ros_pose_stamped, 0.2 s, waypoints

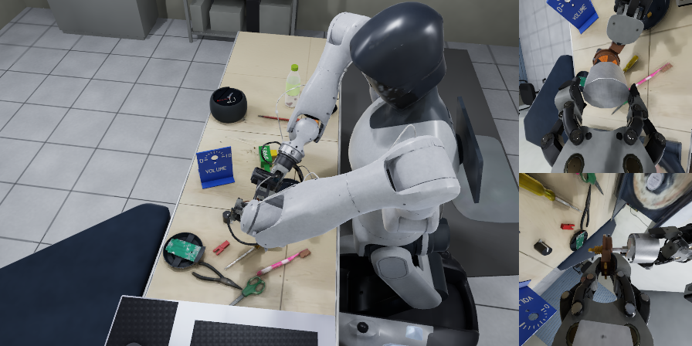R 377 157 205, 41 80 -44, -24 56 79, 15. L 395 255 256, 25 -58 -77, -94 4 -34, 78. Camera 291 835 1122, 9 -64 -76, -99 -15 1
right_pose: {position: {x: 0.3774, y: 0.1567, z: 0.2047}, orientation: {x: -0.007, y: 0.848, z: 0.471, w: 0.244}}
right_gripper: {position: 0.0151}
left_pose: {position: {x: 0.3946, y: 0.2549, z: 0.2560}, orientation: {x: 0.614, y: -0.714, z: 0.321, w: 0.099}}
left_gripper: {position: 0.0784}

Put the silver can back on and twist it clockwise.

right_pose: {position: {x: 0.3777, y: 0.1566, z: 0.2050}, orientation: {x: -0.007, y: 0.848, z: 0.470, w: 0.244}}
right_gripper: {position: 0.0000}
left_pose: {position: {x: 0.3949, y: 0.2540, z: 0.2555}, orientation: {x: 0.610, y: -0.719, z: 0.313, w: 0.109}}
left_gripper: {position: 0.0376}
